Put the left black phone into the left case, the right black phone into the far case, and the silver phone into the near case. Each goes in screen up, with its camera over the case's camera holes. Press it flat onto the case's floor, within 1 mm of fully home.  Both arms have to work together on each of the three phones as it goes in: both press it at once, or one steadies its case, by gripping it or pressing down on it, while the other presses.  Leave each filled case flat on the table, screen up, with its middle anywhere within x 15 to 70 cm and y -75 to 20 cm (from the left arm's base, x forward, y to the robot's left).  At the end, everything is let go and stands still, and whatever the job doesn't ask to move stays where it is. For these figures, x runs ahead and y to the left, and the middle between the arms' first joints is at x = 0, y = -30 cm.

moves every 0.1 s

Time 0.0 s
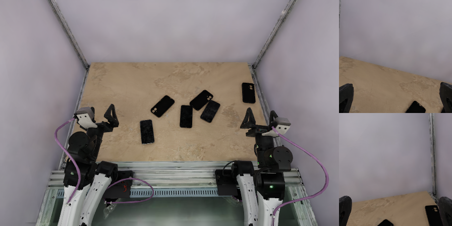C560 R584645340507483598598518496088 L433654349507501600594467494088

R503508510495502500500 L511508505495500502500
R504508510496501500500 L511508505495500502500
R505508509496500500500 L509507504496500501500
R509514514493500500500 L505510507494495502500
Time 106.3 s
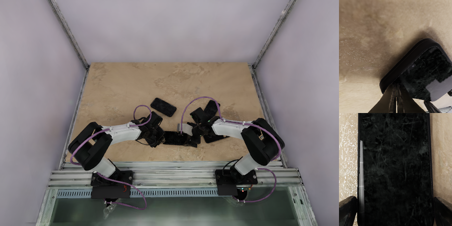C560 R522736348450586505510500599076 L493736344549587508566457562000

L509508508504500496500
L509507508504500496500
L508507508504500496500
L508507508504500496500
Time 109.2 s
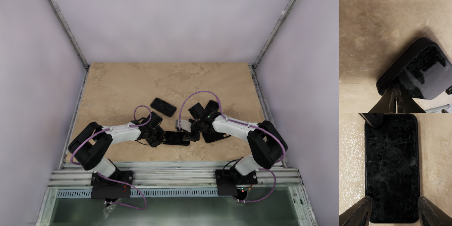C560 R519727349452588505510500599044 L494736345551586509565455562000

R506508496498500485460 L506508507504500498500
R507507497498501486460 L506508507503500498500
R506505498499501488476 L506508507504500498500
R507507497499501491500 L506508507504500498500
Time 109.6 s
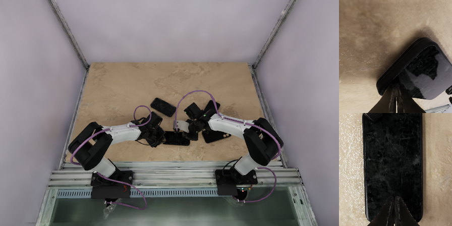C560 R519729349459591504510500599000 L494736345551586509565455562000

R507510497500501493500 L506507507504500498500
R506511497500501494500 L506508507504500498500
R506513497500501494500 L506508507504500498500
R505514497500501495500 L506508507503500498500
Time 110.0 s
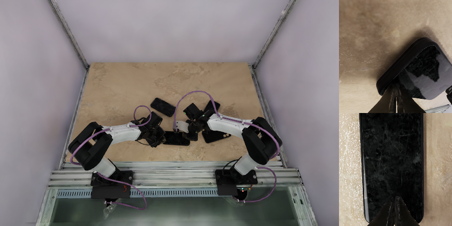C560 R519730349461592504511500599000 L494736345551586509565455562000

R506515497500500495500 L506508507503500498500
R507516496499500495500 L506508507504500498500
R507515495499500495500 L506508507504500498500
R507516495500500495500 L506508507504500498500
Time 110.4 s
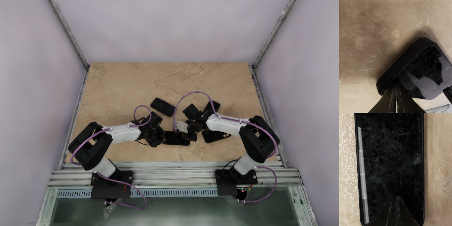C560 R519732350462592504511500599000 L494736345551586509565455562000

R507516495500500496500 L506510507504500498500
R507515495500500496500 L506510507504500498500
R507515495500500496500 L506510507504500498500
R508517494499500495500 L506511507504499498500
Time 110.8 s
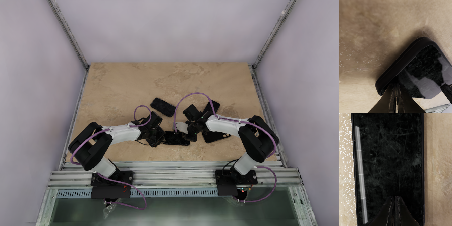C560 R519733350461592505511499599000 L494736345551585509565455561000

R508517493499500495500 L506510507504499498500
R509517493498500494500 L505510507504499498500
R510516492498500494500 L505509507504499499500
R510515492498500494500 L504510507504499499500
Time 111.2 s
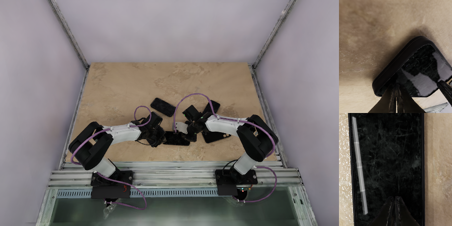C560 R518735350460592506511499599000 L495736345553584509564454561000

R510512492498500494500 L502511506503499500500
R510512492498500494500 L502511506503499500500
R510512492498500494500 L502511506503499501500
R510512492498500494500 L501512505503499501500
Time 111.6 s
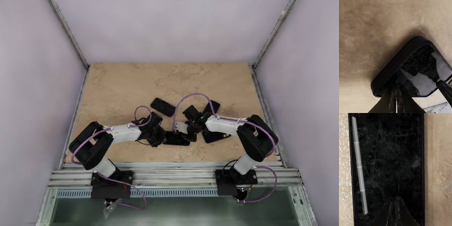C560 R518735350460592506511498599000 L495736345553584509564453561000

R510512492498500494500 L501511505503499501500
R509512492498500495500 L501511506503499501500
R509511492498500495500 L501511505503499501500
R509511492498500495500 L501512505503499501500
R509511492498500494500 L501511505503499501500
R509511492498500494500 L501512505503499501500
R509496492498500495500 L501496505503499501500
R509481492498500495500 L501481505503499501500
R509476492498500495500 L501475505503499501500
R507470494498500495500 L502470506503499500500
R504466502499503497500 L508470510505499497500
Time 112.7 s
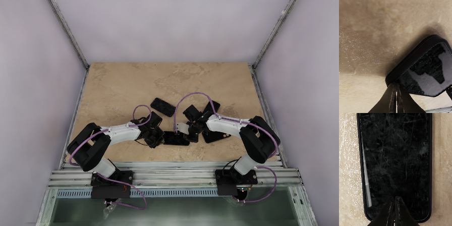C560 R521732348465594503511501599000 L491736342546589505567462564000

R504464507500507498500 L514471515507500494500
R510470512498514497500 L519472518509500491500
R517476516496521496500 L524470523511500488500
R520480520496525495500 L527468525513500487500
